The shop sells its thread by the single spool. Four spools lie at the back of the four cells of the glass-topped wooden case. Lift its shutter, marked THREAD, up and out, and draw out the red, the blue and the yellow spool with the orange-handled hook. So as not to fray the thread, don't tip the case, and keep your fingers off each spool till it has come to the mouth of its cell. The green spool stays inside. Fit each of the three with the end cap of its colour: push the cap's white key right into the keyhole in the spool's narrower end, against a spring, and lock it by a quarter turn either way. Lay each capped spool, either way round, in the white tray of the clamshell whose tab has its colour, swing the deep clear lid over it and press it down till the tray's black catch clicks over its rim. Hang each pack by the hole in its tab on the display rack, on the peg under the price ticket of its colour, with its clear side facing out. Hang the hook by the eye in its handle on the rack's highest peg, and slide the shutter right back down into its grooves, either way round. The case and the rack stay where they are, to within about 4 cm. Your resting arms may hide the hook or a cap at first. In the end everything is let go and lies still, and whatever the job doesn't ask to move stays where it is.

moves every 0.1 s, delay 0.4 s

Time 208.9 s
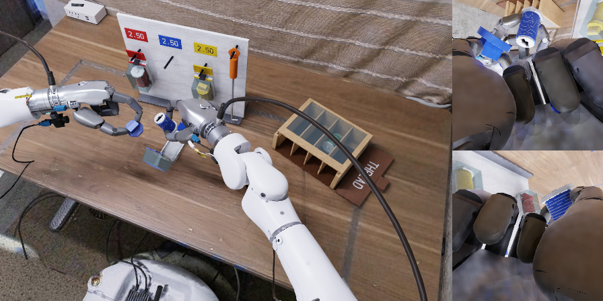C557 R464677383430569517491515402029e536631258 L448661373569561462562477575023e320643317

L509497507495497499490
L510496505495498498490
L508497503495499499490
L507498504496499499490
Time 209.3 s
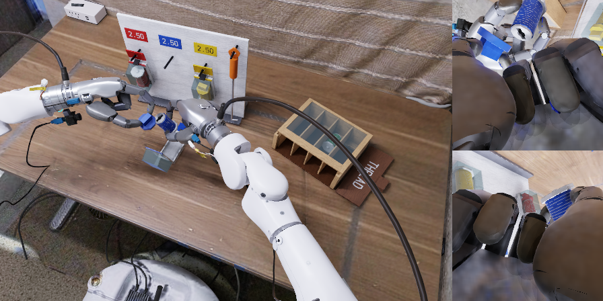C557 R464677383430569517491515402029e536631258 L454658376572554457558486580023e325646319

L506498505496498499490
L506499505496498499490
L506499505496498499490
L504498503
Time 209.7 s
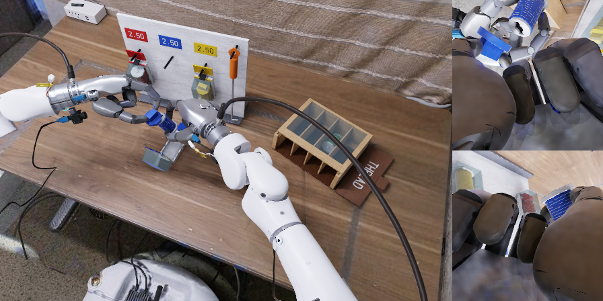C557 R464677383430569517491515402029e536631258 L457657378574550455556490582023e327647320

L502500501
L501500500
hold
hold
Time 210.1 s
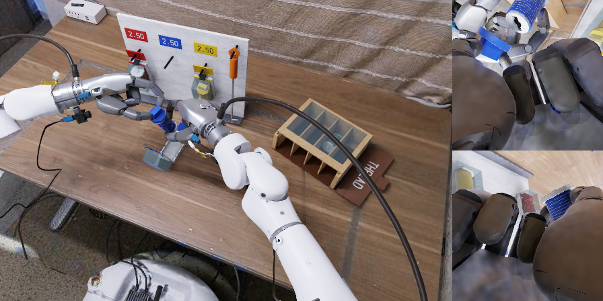C557 R464677383430569517491515402029e536631258 L460657380576546455554494584023e328648320

R499501500499496503490 L499500501501500498490
R498502500498493505490 L498499501501500495490
R500503502498492506490 L496502503500500494490
R499501502498492506490 L496504502499500494490
R499502502498493506490 L496504503499500494490
R499501502498492506490 L496504502499500493490
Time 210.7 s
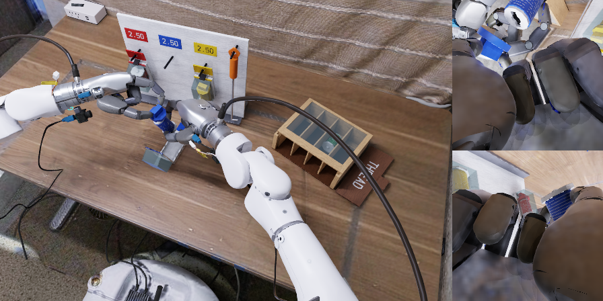C557 R464677382427567513495514401029e535632259 L460655380577545455554492584023e329649320

R499502501498492506490 L496504502499500494490
R499501503498494505490 L496505502499500495490
R498501502498494505490 L497503502500499495490
R497501501498493505490 L497503502500499495490
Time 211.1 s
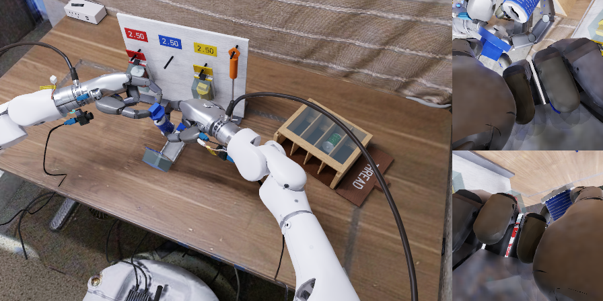C557 R463678382420561502505511401029e533633265 L459655380581537454553486583023e332651319

R498499502499496503490 L498506501
R498496503 L500509502
R498496501 L500506501
R499499500 L500503500
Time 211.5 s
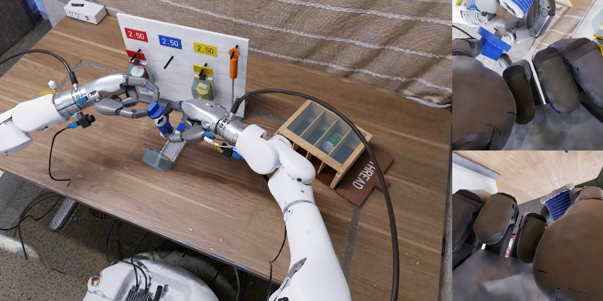C557 R463678381416554492514508401029e529635273 L457655381584531455552481583023e334653319

hold
hold
hold
hold
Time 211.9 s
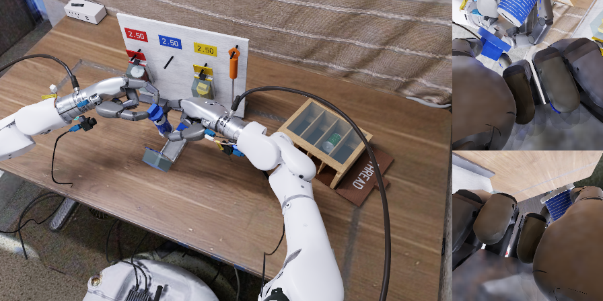C557 R462677382415552490516508402029e527635276 L457657381584529455552481584023e336654318

R499498499 L499503501499501500490
R499497499502500499490 L498505502499502500490
R499495499 L499506503
R499495499 L501505502
R499495499 L502505501
R498493499 L501508501
R497493499 L501507501
